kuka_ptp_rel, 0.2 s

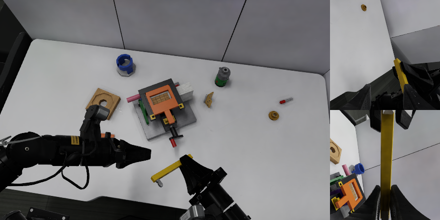R joints 52 54 -22 10 -21 -75, 212 -73 304, 68 73 -11, 38 -22 90, 10. L joints -32 67 -55 -58 46 6, 215 25 332, 22 -85 -48, -24 -52 82, 34. Camera 101 -46 870, 38 6 -92, 16 -99 0

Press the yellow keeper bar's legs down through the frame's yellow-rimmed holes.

R: PTP_REL {A1 1.13, A2 -3.43, A3 1.35, A4 2.71, A5 -3.76, A6 -6.04}
R: GRIP(0.0)
L: PTP_REL {A1 -0.90, A2 1.26, A3 -1.54, A4 -3.08, A5 1.59, A6 -4.33}
L: GRIP(34.0)
